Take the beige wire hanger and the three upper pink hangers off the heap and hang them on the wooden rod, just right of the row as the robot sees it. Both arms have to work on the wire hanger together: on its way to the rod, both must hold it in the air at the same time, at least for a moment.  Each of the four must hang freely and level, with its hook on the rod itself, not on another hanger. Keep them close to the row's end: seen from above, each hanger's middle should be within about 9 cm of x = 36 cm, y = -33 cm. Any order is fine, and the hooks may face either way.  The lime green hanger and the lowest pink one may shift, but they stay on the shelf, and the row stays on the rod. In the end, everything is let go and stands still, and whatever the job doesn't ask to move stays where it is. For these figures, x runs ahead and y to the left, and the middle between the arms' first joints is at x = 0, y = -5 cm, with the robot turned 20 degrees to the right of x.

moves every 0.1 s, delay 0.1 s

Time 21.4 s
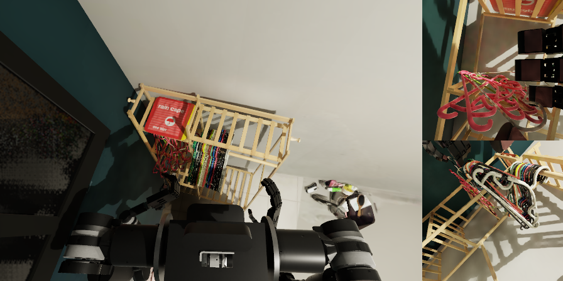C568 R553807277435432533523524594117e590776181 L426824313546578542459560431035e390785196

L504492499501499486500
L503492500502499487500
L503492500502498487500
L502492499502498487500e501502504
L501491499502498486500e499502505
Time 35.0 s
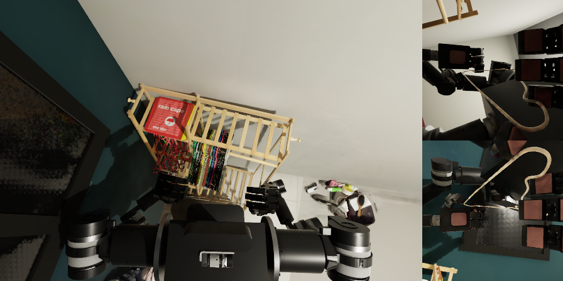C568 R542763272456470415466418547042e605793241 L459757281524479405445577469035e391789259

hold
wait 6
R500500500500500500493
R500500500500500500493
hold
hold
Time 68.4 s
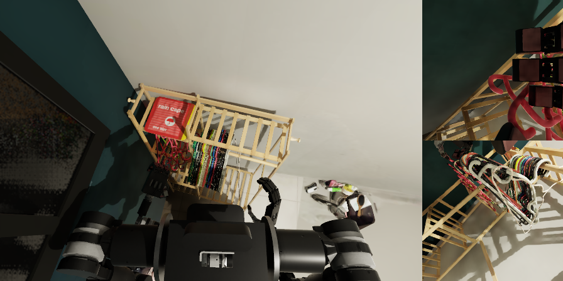C568 R553807282434434536526524593109e592778182 L413829324560568542538522410031e395779187

hold
hold
hold
hold
L500498497500501498500
L500497494500501496500
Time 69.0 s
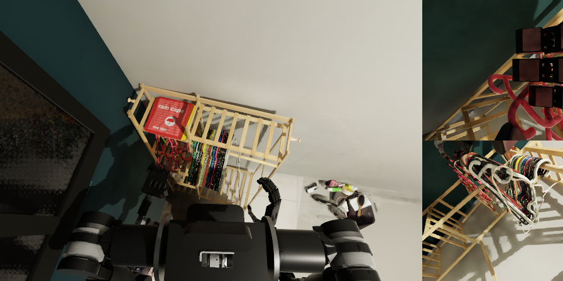C568 R553807282434434536526524593109e592778182 L413829324561567542538522410031e394779187

L501495489501502494500
L501492485502503492500
L501490480502504489500
L501489477501505487500
L501489475501506486500
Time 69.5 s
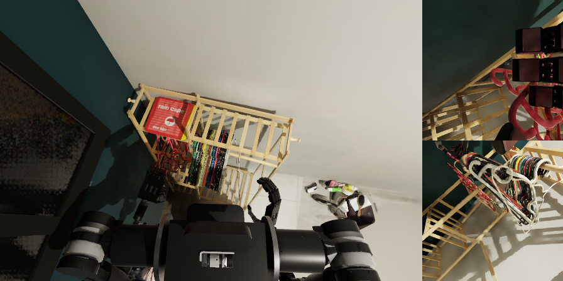C568 R553807282434434536526524593109e592778182 L414824316574555539536518408031e388776183

L501487473502506485500
L501488473502505485500
L501488473502505485500
L501488473502506485500
L501488473502506486500
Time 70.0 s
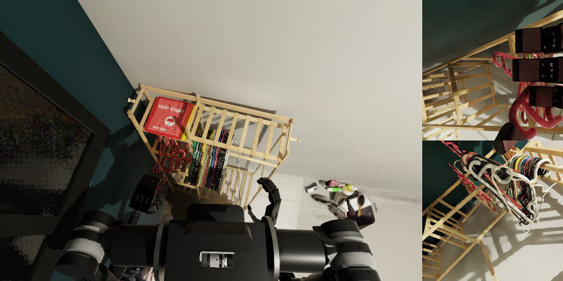C568 R553807282434434536526524593109e592778182 L414816300591526531529510405031e379772177

L502488473502505485500
L502488473502505485500
L501488473502506485500
L501487473502506485500
L502487473502506485500
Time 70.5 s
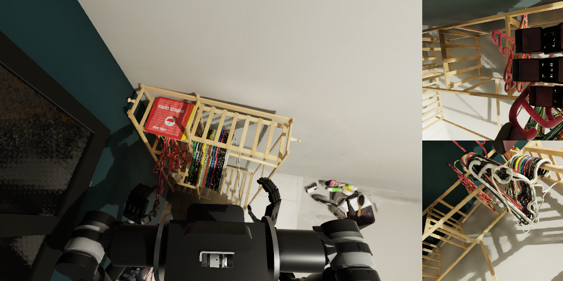C568 R553807282434434536526524593109e592778182 L415809286598497521521506402031e373769176

L502487473502506484500
L502488474502505484500
L502488474502505485500
L502487473502506485500
L502487473502506485500
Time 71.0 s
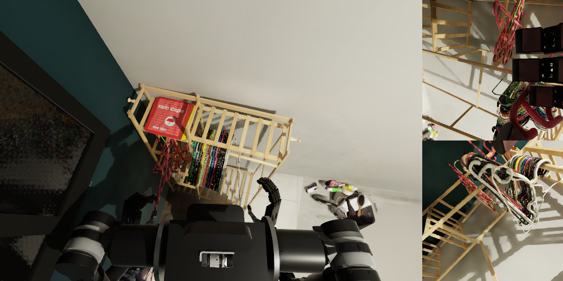C568 R553807282434434536526524593109e592778182 L415802272595470510512505401031e372769176

L503488475502506485500
L504488476502506485500
L507488478502506487500
L509489480502507488500
L513489483502508489500
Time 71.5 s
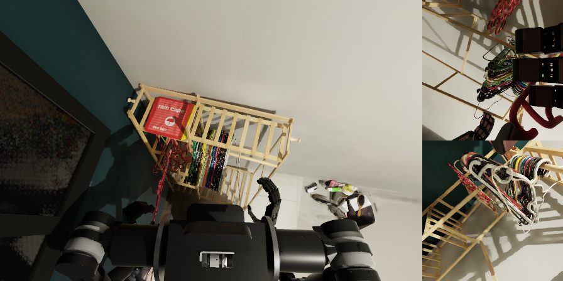C568 R553807282434434536526524593109e592778182 L417795259583445498501506400031e374770177

L516490485501509490500
R500499499 L519491488501510492500
R501499499500499500500 L522492491502510493500
R503500498500495500500 L526493494502512494500
R505499496501493500500 L529494497502513496500
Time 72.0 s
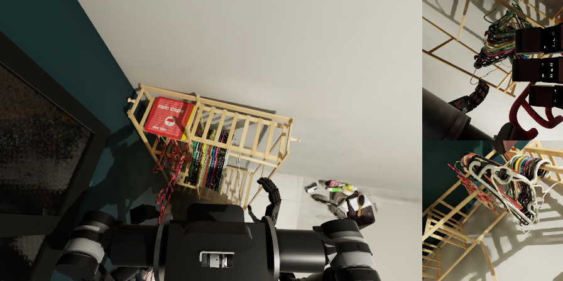C568 R553807282433434535524525594109e594778182 L427790252571432482484510402031e377773180

R508499495501490499500 L532494500502513498500
R509499494500487499500 L535494502502513499500
R511498492501485499500 L538495505503514500500
R512498491501484500500 L541497507503515501500
R513499492501484499500 L543497510503516502500
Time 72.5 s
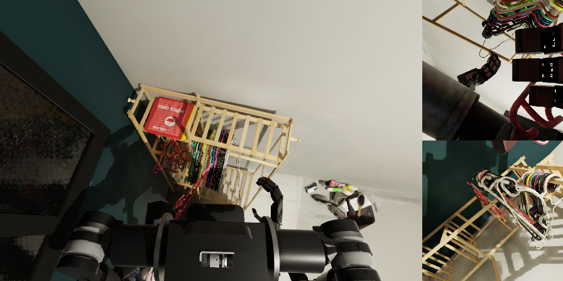C568 R557806278427433518502523597109e608779180 L446787252562431462459514410031e379778188

R513499492501483499500 L545497511504516503500
R513498492501483499500 L544497512504516504500
R513498493501484499500 L543496512503516504500
R512498492501483499500 L537495512502516504500e512513530
R512499492501483499500 L532494512502516504500e511511531
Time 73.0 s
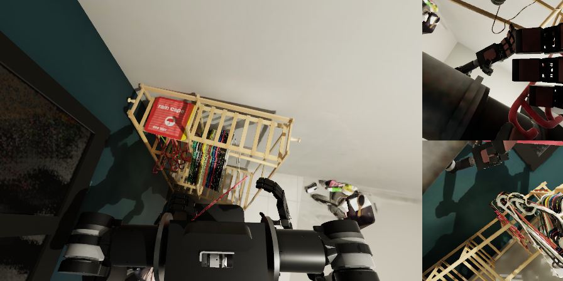C568 R564805274426434493471522593109e627781185 L470786257550437441432514428031e383786203

R513499493501484499500 L527492514501515504500
R513498493501484500500 L523491513500516504500
R511496493501484500500 L516490513500515505500
R510494495502484499500 L512489513500515506500
R509491496502485499500 L506488513498515506500
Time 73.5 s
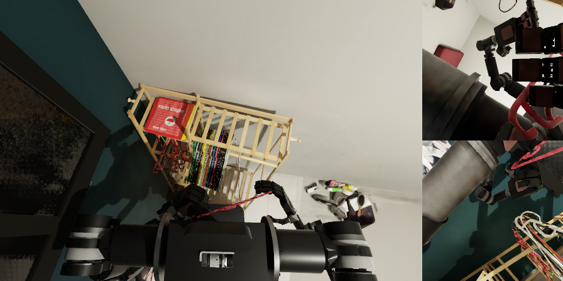C568 R570803270432434469444521580109e642782194 L482781264535441428413507452031e384790219

R508489496501486499500 L502487513497515507500
R506486497501486500500 L498486513498514507500
R505484498501487500500 L495485514498514507500
R504481500501488499500 L495486513497514507500
R503478500501489499500 L495487512497513507500
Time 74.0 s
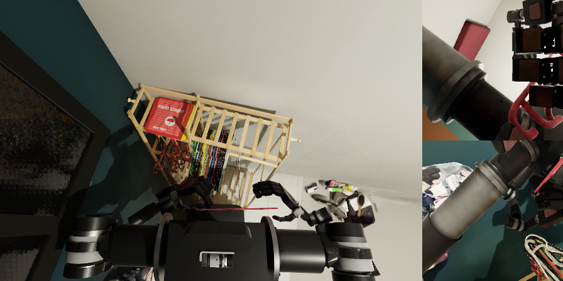C568 R573795268442434452425520562109e651782204 L483774270522440423403493478031e379791237

R501475501501489500500 L495489510498510506500
R500473502501490500500 L496492509499508504500
R499470503502491500495 L498495506499506503500
R498469503501491500495 L499496504499503502500
R498469504501491499500 L499498502
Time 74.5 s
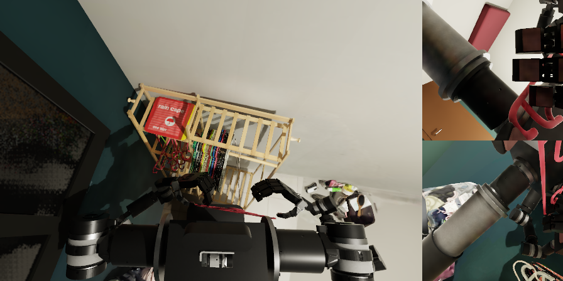C568 R574781269453435441414520547104e659780211 L481769275514438423401484495031e376789251

R498469504501491499500
R498474503501493500500
R498478502501494500500
R499483502501495500500
R499489501501497500500
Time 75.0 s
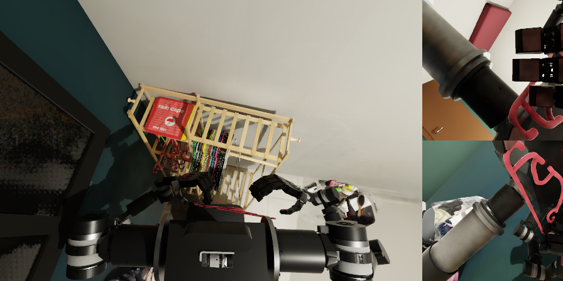C568 R573766271461435434408520534104e663779218 L481769275514438423402483495031e375789251

R499494500
R500498500
hold
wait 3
R497500495500500499481
R494500491500500499481
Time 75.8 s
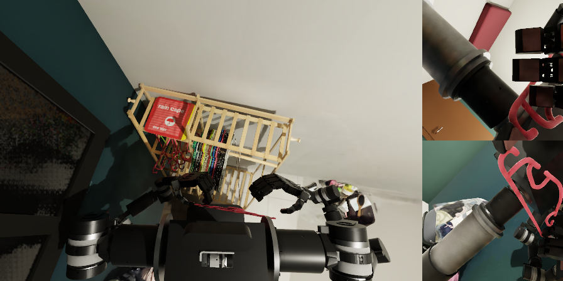C568 R572764270462436433408520533094e664779219 L481769275514438423402483495031e375789251

R496500493
R497500494499500500486
R496501493499500499486
R495501492
R497500495
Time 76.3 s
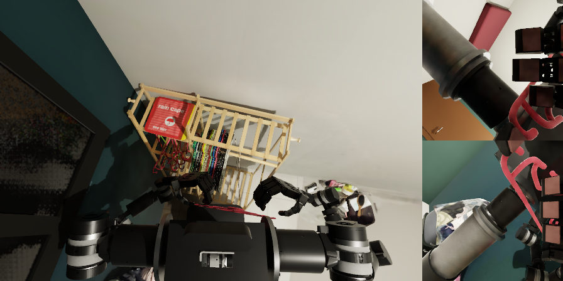C568 R570764267462436434408521533072e664778216 L481769275514438423402483495031e375789251

R498500496500501500490
R498500495500501500490
R498500494
R498500495
R498500496
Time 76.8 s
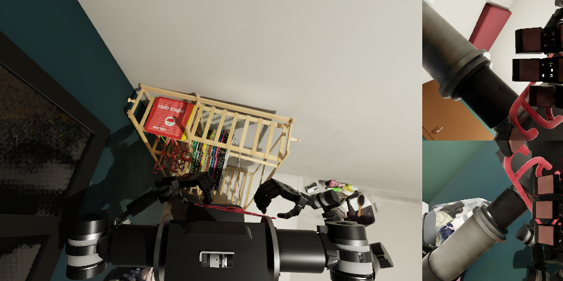C568 R568764264461436434408522533061e664777214 L481769275514438423402483495031e375789251

R499501496
R499501496
R499500496
R499500497
R499500497
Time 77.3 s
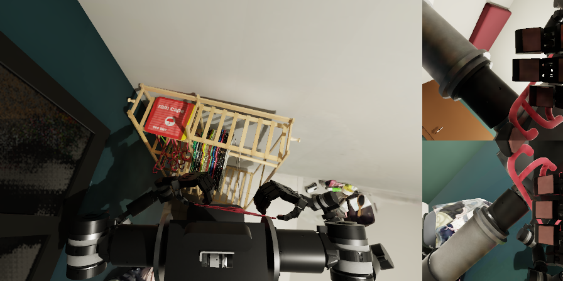C568 R568764262461436434408522533061e664777212 L481769275514438423402483495031e375789251

R499500497
R500500497
R500500497
R499500498
R499500498
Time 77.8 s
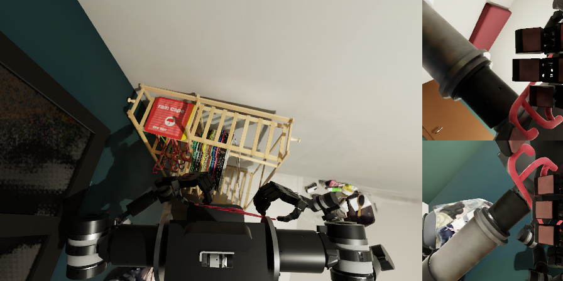C568 R568764261461436434408522533061e664777211 L481769275514438423402483495031e375789251

R500501497
R499501498500500500490
R498500500500500500490
R498500500500500500491
R498500500500500500490
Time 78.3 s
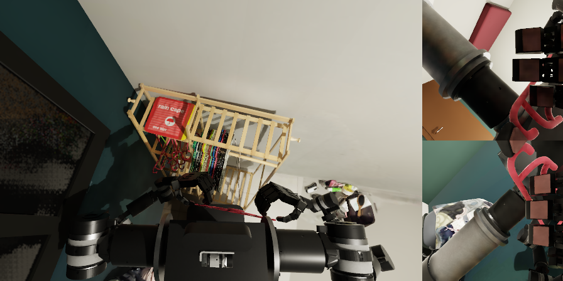C568 R567765260461436434408522534047e664777211 L481769275514438423402483495031e375789251

R498500500500500500496
R499500500500500500494
R499500500500500500495
R499500500500500500495
hold
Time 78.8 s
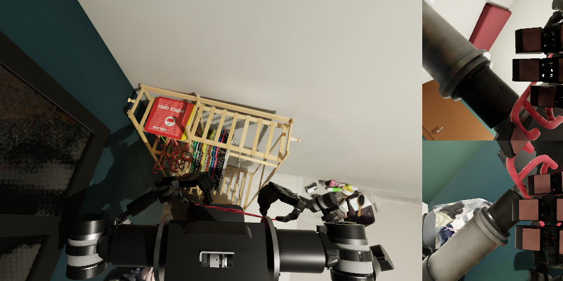C568 R566765260461436434408522534032e664777211 L481769275514438423402483495031e375789251

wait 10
L500500500500500500505
L500500500500500500505
L500500500500500500508
L499500500500500500508
L499500500500500500509
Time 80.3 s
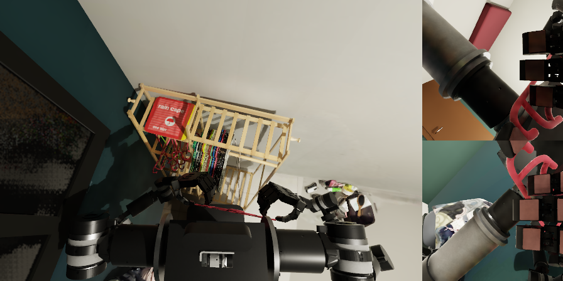C568 R566765260461436434408522534032e664777211 L481769275514438423402483495042e375789251

L499500500500500500508
L498500501500500500509
L498500501500501500508
L498500503500500500507
L499500504500500500505
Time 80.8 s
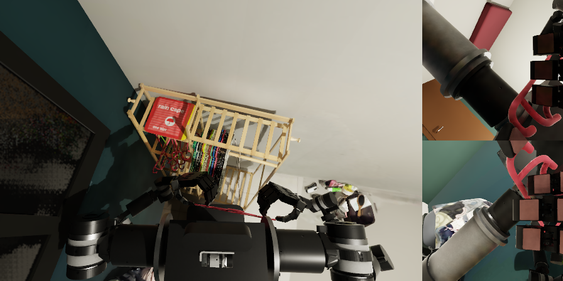C568 R566765260461436434408522534032e664777211 L480769276514438423401483496061e375789252

R500501500 L499499507
R501502499500500499500 L500499509501499500500
R506507497499502496500 L502498511502497499500
R510512496498503494500 L504496513502497499500
R515519493498504492500 L508492516503493497508
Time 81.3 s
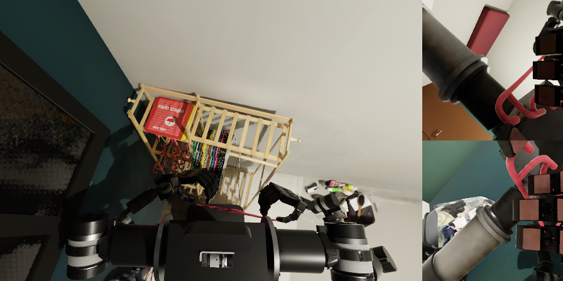C568 R568767259456437436410527535032e667773207 L481768281516439422402484492061e377789254

R519524491498505490500 L511489518505489496508
R523528488497506488500 L513486519506487496507
R526531486496507487500 L514485520507486495506
R525530483495509488500 L513485519507486495507
R523528482495511490500 L511486518507486496506
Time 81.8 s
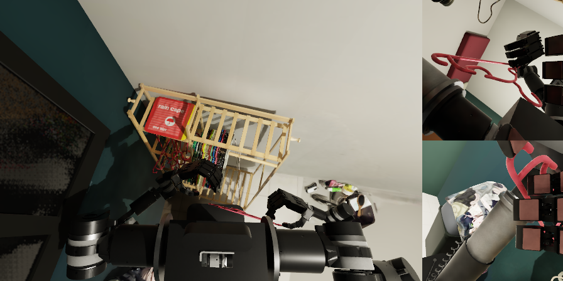C568 R580782253436445447424547545032e676759195 L488761292531447421406495467079e382790250

R522525479495512492500 L506490514506486497507
R520522478494513493500 L503492511505486498506
R519520477494514495500 L497495507504486500507
R518520476494515495500 L492497503504485501505
R516519476494516496500 L486501499503485503506
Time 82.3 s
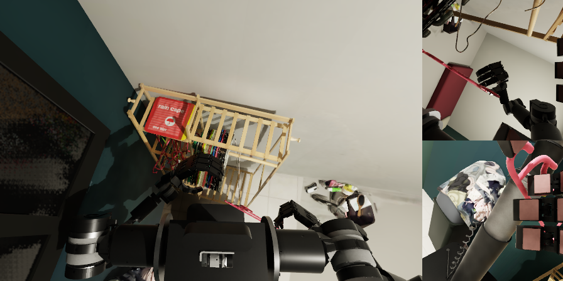C568 R590794243420450467441558556032e677745180 L489757297549454426417502444091e385792240

R515518477495515496500 L482503496502486504505
R512517481495515497500 L477506492502486505506
R509516484496515498500 L473508489501485506505
R504515488497515498500 L470511487500485507506
R500514492498515498500 L468512485500485508500
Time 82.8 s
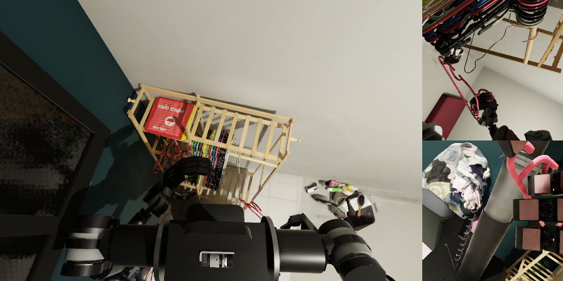C568 R596803233411454496463566565032e669736165 L477760294572463441436498423103e379789216

R495512497499514499500 L467511485500485508505
R491511501500514500500 L467511485499485507500
R485509507502514500500 L469512485499486507506
R481508511503513500500 L470511485500486507505
R476506516504513501500 L474509487500488506500
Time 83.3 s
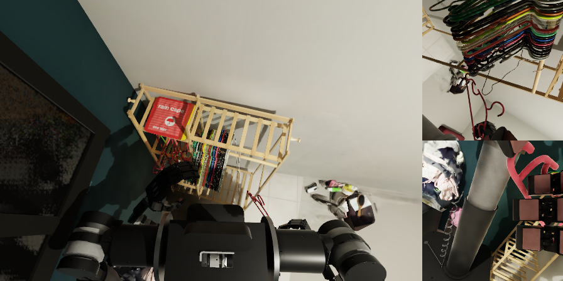C568 R591809234412456519483566573032e652739156 L460766287590476464461491408113e375777187

R472505520505513502500 L479507489499490505500
R467503525506512503500 L485505493499493504505
R463502528507512503500 L490504495499495502500
R461502530507512502500 L494502497
R461501531507512503500 L498501498
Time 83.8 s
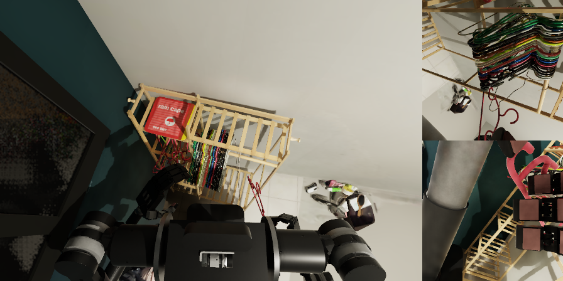C568 R575812246419451533499557582032e629752154 L451769283596482478476489404118e378767173

R461501531508512503500
R460502531508511503500
R464501528507510503500
R468501525506509502500e455518523
R476501519504507502500
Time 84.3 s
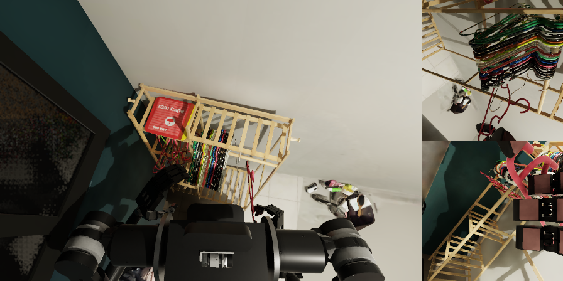C568 R555813262429443541515545588032e604765163 L451769282596482478476489404118e378766172

R482500515503506501500
R489500509502503501500
R494500504501501501500
R498501501
hold
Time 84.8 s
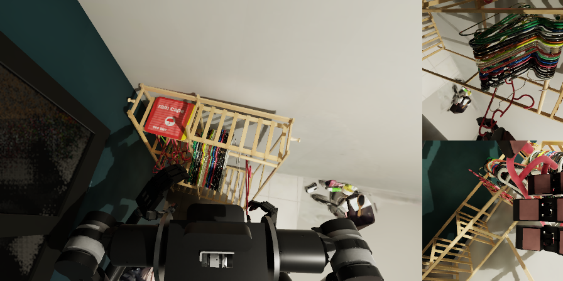C568 R548813268433440544520541589032e593769170 L451769282596482478476489404118e378766172

hold
hold
R500501506
R499503512
R499503514
R499503514
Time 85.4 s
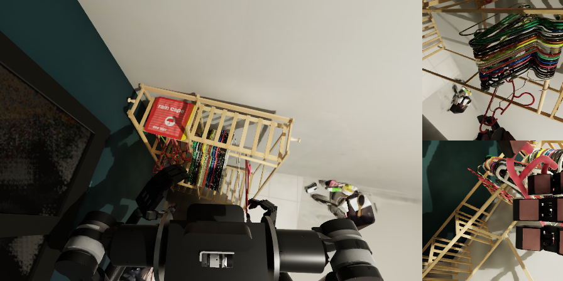C568 R548814271433440544520542589032e593771172 L451769282596482478476489404118e378766172

R500503513
R500502508
R499502508
R499503512500501501500
R500503514
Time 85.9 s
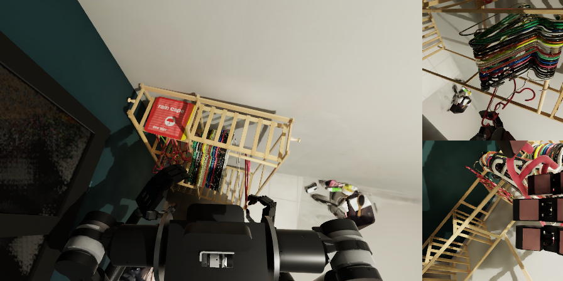C568 R548815277433440544521542589032e593773175 L451769282596482478476489404118e378766172

R499503514
R499503513
R500502508
R500501508
R499501512501500500500
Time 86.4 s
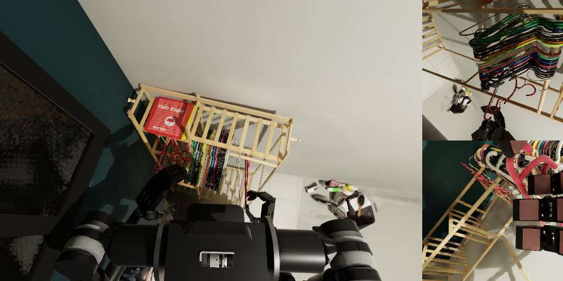C568 R548816283434439544521542589032e592776180 L451769282596482478476489404118e378766172

R499500514
R499501514
R499501512
R499499512501500500500
R499497513502500500500
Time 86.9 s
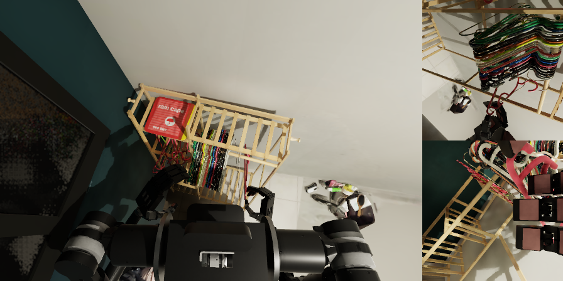C568 R548817290434439543521541589032e591779184 L451769282596482478476489404118e378766172

R499496514
R499496514502500501500
R499497510
R498492514502500500500
R498486519503500500500
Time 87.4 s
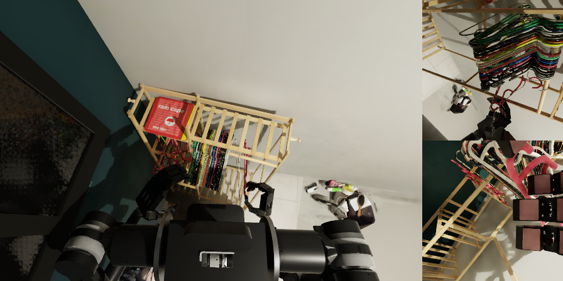C568 R547815297434437541521538590032e591781188 L451769282596482478476489404118e378766172

R498481516504500500500
R498478511505500500500
R498479501504500500500
R497482494503500500500
R497490489
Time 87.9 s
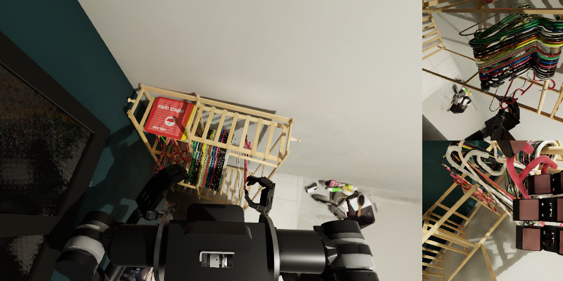C568 R547804302434434537521531593032e590781189 L451769282596482478476489404118e378766172

R498496487501500500500
R499498488
R499502489501500500500
R498505488
R498506490501500500500
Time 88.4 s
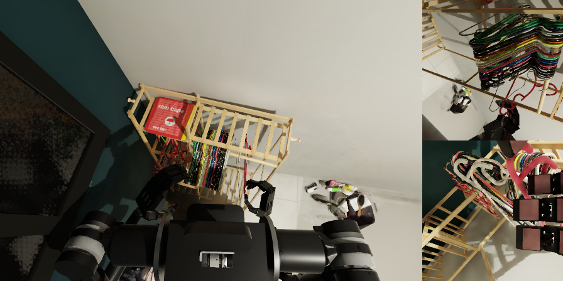C568 R546803295434433535521529593032e590779186 L451769282596482478476489404118e378766172

R498508492
R498510493501500500500
R499508494
R499509496
R499512495501500500500
